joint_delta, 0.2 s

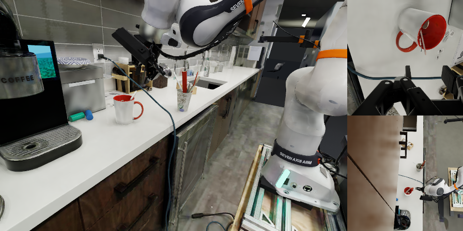R joints 18 -13 5 -136 -40 139 144, 534 152 422, 46 -25 -85, 88 1 48, 48. Camera 91 629 554, 47 -78 -40, -83 -55 9

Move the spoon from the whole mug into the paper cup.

R500518510510486509528499
